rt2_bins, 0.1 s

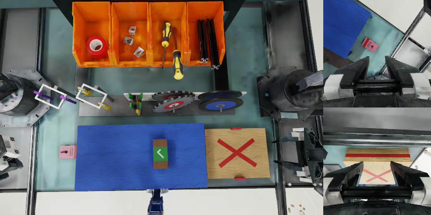R -201 -397 66, 0 47 -88, -100 -1 -1, 57. L -212 328 238, -22 -14 -97, -56 83 0, 32. Camera -147 -6 682, 16 -2 -99, -2 -100 2

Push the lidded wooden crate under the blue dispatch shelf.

0 128 128 122 128 129 128 4 128 128 128 128 128 128 113
